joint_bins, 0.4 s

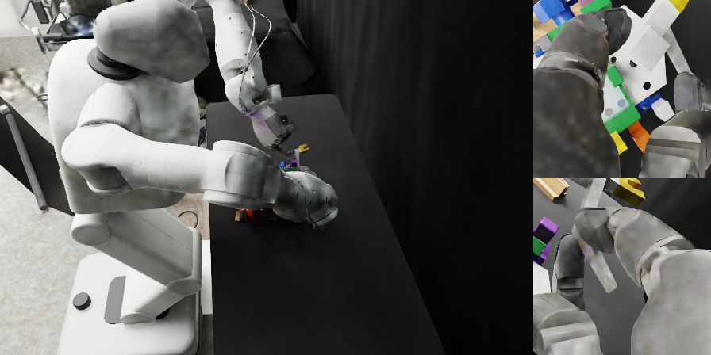R joints 115 -23 -64 76 55 28 -23, 455 -22 216, -21 97 7, 5 -6 100, 3, tips -39 -89 191, -39 -97 191, -24 -78 97, -5 -82 91, 16 -87 80. L joints 131 -24 -46 117 -133 16 -8, 428 41 268, 69 26 -67, 22 -97 -14, 42, tips -49 69 198, -47 120 198, -25 77 99, -5 79 94, 14 83 85. Camera 259 -829 1058, 8 68 -73, 99 -12 0

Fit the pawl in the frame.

128 128 128 128 128 128 128 0 128 128 128 128 128 128 128 128 128 128 128 128 128 128 128 128 131 126 128 130 127 125 104 128 128 128 128 128 128 128 128 128 128 128 128 128 128 128
